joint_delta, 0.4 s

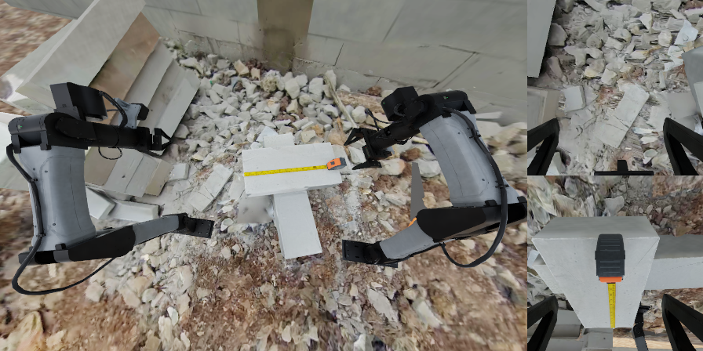R joints 14 111 116 -93 -23 89, 336 -249 324, -6 40 -92, -97 -25 -4, 97. L joints 13 77 98 -83 6 10, 279 445 417, 49 -1 -87, 1 -100 1, 98. Camera 47 7 832, 32 11 -94, 13 -99 -7

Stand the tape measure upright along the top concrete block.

R496503499500503494501 L500500500500500500501
